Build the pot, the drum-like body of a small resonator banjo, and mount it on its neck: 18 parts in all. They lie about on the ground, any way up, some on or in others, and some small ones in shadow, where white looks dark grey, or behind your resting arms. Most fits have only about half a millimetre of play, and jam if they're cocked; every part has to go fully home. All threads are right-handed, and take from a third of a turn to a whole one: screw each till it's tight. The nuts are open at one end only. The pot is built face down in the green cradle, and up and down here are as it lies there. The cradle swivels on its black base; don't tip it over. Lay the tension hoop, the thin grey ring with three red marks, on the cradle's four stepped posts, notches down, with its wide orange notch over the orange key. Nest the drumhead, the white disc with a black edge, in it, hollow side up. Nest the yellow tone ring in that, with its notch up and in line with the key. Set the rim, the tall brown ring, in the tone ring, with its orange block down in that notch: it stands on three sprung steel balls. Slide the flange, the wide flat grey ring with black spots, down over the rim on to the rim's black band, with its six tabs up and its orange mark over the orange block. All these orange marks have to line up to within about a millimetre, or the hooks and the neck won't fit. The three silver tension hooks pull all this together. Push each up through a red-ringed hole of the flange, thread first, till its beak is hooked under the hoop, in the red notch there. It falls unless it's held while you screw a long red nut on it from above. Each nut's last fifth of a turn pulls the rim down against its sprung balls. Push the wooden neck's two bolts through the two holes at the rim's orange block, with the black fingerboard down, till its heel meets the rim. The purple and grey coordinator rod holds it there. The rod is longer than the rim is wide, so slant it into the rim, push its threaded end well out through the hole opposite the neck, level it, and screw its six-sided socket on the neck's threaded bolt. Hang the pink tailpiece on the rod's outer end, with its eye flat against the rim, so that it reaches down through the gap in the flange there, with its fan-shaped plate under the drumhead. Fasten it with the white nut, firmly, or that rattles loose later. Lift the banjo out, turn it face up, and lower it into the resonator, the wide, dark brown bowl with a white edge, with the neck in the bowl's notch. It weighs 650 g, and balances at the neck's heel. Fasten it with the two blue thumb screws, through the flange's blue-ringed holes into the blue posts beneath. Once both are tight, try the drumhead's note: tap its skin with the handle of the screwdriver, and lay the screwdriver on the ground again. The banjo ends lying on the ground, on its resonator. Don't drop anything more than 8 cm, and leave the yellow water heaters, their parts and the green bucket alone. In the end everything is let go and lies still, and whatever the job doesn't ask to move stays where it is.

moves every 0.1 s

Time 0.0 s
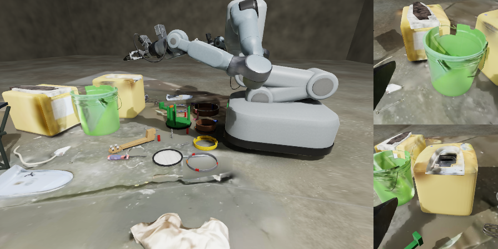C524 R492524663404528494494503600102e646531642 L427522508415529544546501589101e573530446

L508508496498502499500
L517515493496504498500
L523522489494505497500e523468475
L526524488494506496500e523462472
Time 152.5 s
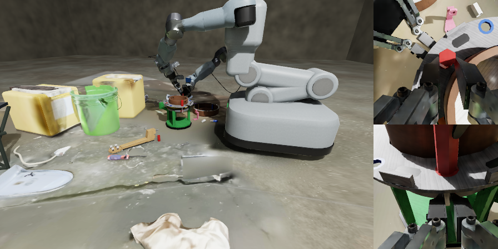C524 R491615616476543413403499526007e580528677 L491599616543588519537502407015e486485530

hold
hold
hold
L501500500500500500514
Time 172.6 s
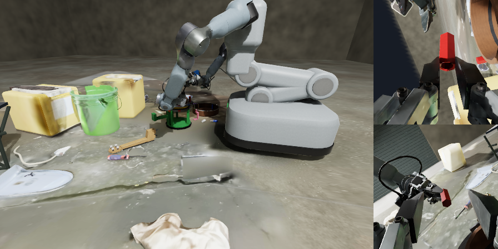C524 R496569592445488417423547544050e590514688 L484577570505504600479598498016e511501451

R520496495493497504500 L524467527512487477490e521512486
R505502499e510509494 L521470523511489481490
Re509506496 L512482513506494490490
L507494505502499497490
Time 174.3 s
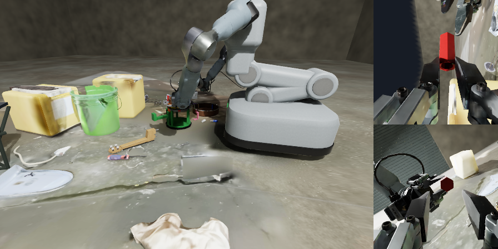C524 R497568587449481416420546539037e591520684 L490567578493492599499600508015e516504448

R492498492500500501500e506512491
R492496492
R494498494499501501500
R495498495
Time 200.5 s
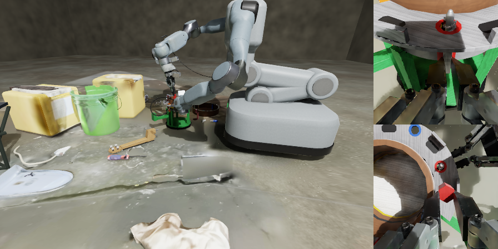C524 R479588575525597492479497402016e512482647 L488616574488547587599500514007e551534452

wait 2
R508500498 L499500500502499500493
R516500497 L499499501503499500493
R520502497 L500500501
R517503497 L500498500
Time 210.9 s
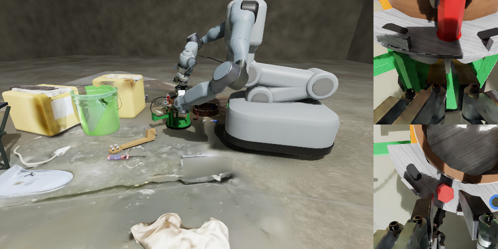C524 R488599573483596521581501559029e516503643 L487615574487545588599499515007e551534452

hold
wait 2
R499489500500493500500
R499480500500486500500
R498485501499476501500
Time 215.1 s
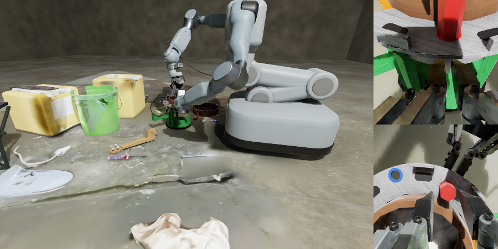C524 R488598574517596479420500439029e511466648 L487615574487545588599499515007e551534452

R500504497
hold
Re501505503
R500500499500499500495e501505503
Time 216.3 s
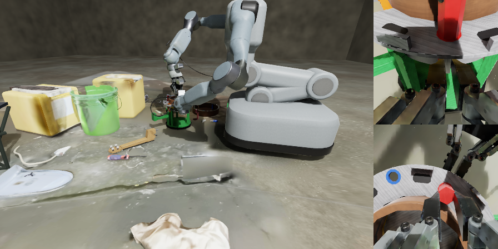C524 R488599573517596479421500439016e511468648 L487615574487545588599499515007e551534452

R500500500500500500495
R500500500500500500506
hold
hold
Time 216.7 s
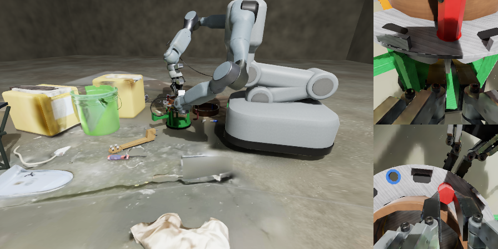C524 R488599573517596479421500439016e512468649 L487615574487545588599499515007e551534452

hold
R500500500500509500500
R500500500500518499500
R500500500500523499500
R500501500501524500500e513517522
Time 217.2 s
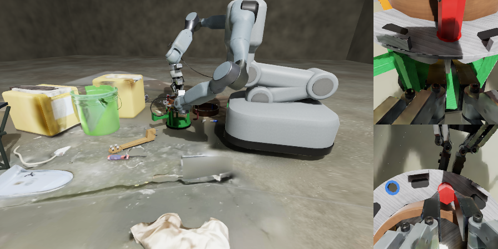C524 R488599573513596476409502458016e513470652 L487615574487545588599499515007e551534452

R500501500501524500500e513519522
R501501500500524499500
R501501500500524499500
R501501501500525500500
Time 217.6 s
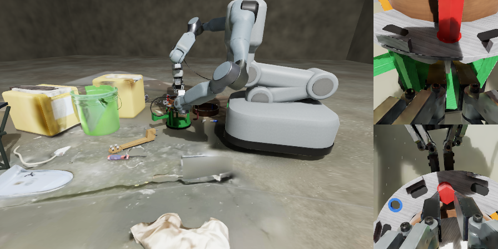C524 R488599573504596474400503496016e518477661 L487615574487545588599499515007e551534452

R501501501500525500500e509509511
R501501500500524500500e499490500
R501501502501523500500
R501501502502523500500
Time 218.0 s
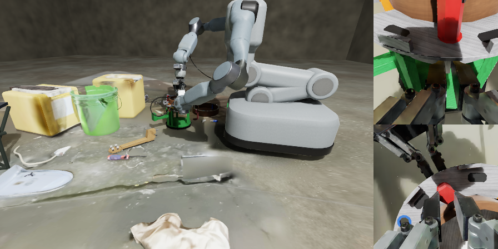C524 R487599573495596474406503533016e520477663 L487615574486545588599499516007e551534452

R502501501501523500500e498495498
R502501502501523500500e501502501
R501501502501523500500
R501501501501524500500
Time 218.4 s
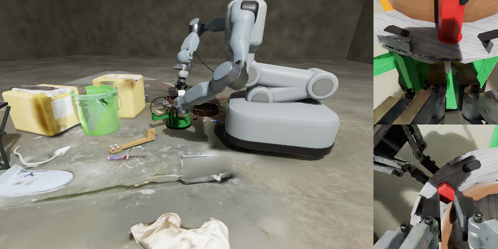C524 R488599573487597479422503563016e520478663 L487615574487545588599499515007e551534452

R501501501500524500500
R501501500500524500500e496501494
R501501500500523500500e492496491
R501501501501521500500
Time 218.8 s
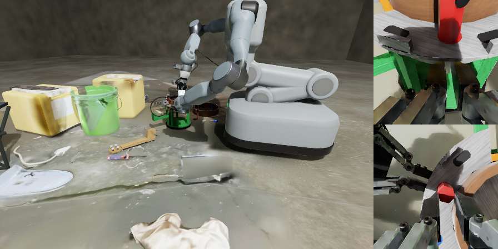C524 R488599573481597484448504586017e520481662 L487615574487545588599499515007e551534452

R500501501501512500500
R500501500500503500500
hold
hold
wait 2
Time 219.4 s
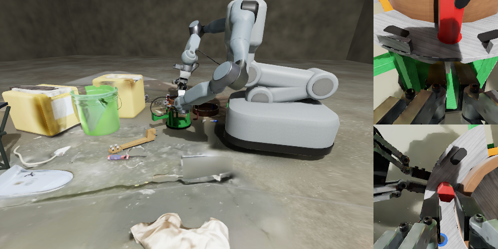C524 R488599573480597486454503589017e520482662 L487615574487545588599499515007e551534452

R500501501500501500514 L500500500501500500515
R500501501500501500509 L500500500501500500515
R500500501501500500506 L500500500500500500512
L498501499
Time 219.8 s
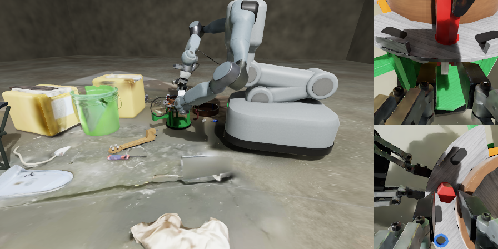C524 R488600573480597486454503589026e520482662 L488614574487544589599499515020e551534452

L498501499
L498501499
L498501499
L498501499
L498501499
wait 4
R500493500 L501494489
R501486500 L503488478
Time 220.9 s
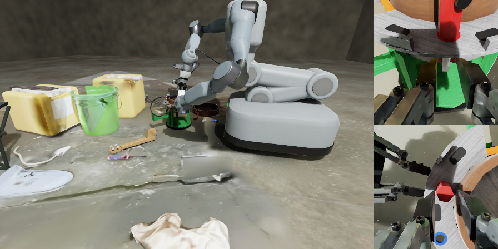C524 R488598574480597487454502589026e520481662 L487613571487545588599499515020e551532450

R502478500 L500488471498502501500
R504475501 L497489472496503502500
R504474501 L482493469489507505508
R505474501e502476505 L471498466483512507508
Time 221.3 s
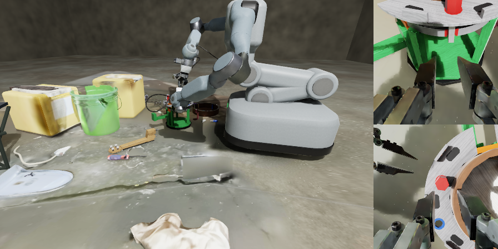C524 R490589575480597487455502589026e521476664 L485612558492555583600504507024e549525444

R503483499e499479501 L458499466480514510516
R500493499 L455503465478515511512
R501500498 L454504464477515511516
R502500498 L453503464477515510511
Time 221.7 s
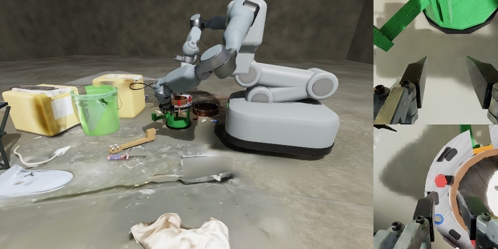C524 R490586576479597487454502589026e520471664 L468614543499579562597517481042e535520446

R501500498e497491496 L455504466477515510515
R501500498e496489495 L455505467477515510510
L456506467477515510511
R501500498 L456507467477515510506
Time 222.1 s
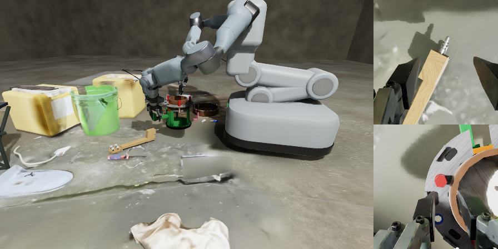C524 R490586576479597487454502589026e520468663 L450617528497595532587519454057e521517453

R501500497 L459516472477516510500
R501500497 L460524476476516509500
R501500498e498492496 L465535482476516509500
R501500498e497490496 L467540486476515509500
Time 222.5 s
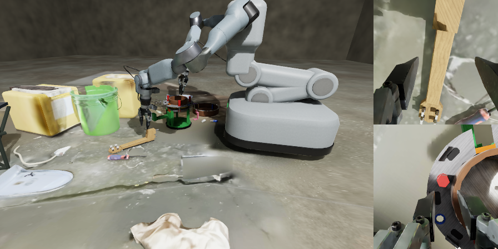C524 R490586575480597487454503589026e519467662 L434627519486599500571510430058e510518467

L475537488480512507500
L479531490483510506500
L487517490490505503500
R501499498 L498507495497501500500
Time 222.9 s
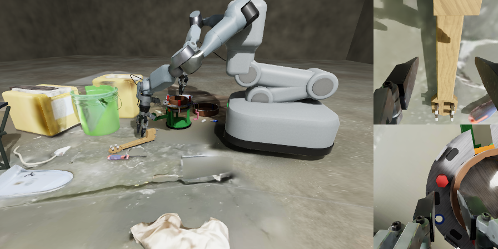C524 R490586575479597487454502589026e519466662 L427637517478596484562500421058e505522480

L499500496
L500500498
hold
hold
L499511497500500500493
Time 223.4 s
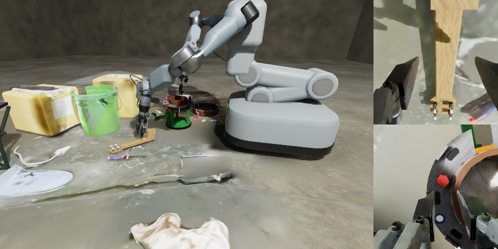C524 R490586575480597487454503589026e519466662 L426638516478596484562501421058e505522480

L496522494500500500493
L497525493499500499494
L499522492
L498518493
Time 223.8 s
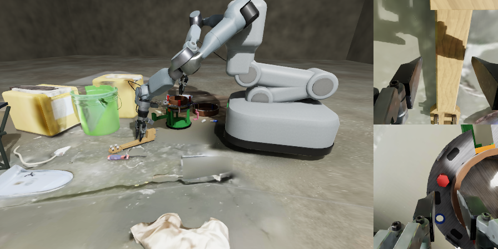C524 R490586575480597487454503589026e519466662 L424646515478596484562501421052e504524486

L499516494
L500510496499500500460
L501504497499500500460
L502501499500500500460
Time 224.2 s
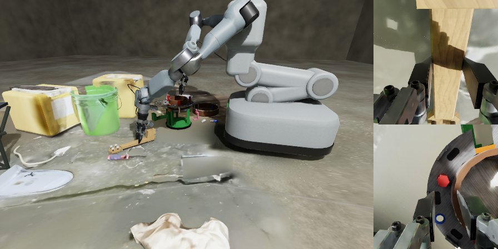C524 R490586575480597487454503589026e519466662 L424649514478596483562500421030e504525489

L502501500500500499471
L502501500500500499470
L501501500500500500470
L501495500
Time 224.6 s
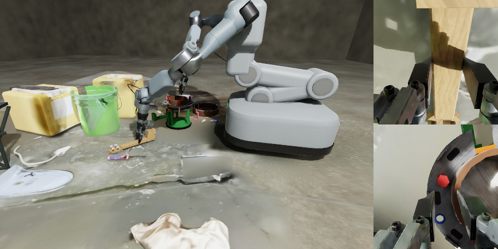C524 R490586575480597487454503589026e519466662 L424648514479596483562500421030e504525488

L501489500
L500482501
L498478503
L497474504
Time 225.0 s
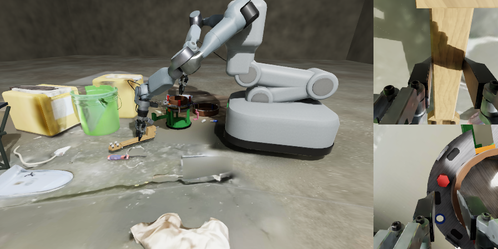C524 R490586575480597487454503589026e519466662 L425642513479596483562499422030e504523483

L498472504
L498482504
L498492504
L500499502
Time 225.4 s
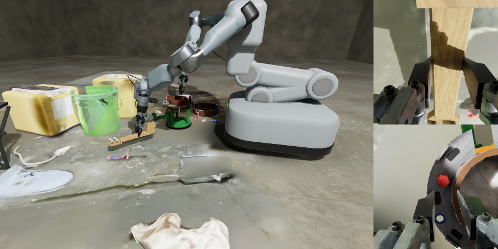C524 R490586575480597487454503589026e519466662 L425637514479596483562500421030e504521479

hold
hold
hold
R505498501501490502513 L501486506
R510496501503480505513 L502473512
